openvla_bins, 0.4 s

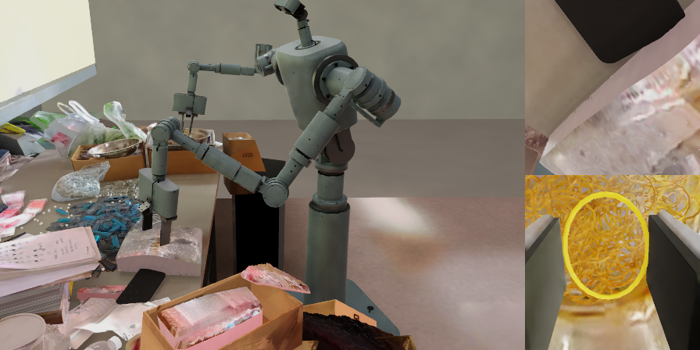R -376 -221 2452, -17 94 31, -97 -11 -20, 32. L -309 168 1443, -13 91 40, -67 -38 64, 87. Base. Head -6 55. Camera 821, 0 -94 -34

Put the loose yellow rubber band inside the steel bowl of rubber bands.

130 168 143 130 134 111 81 109 141 123 141 33 100 255 128 128 128 128 128
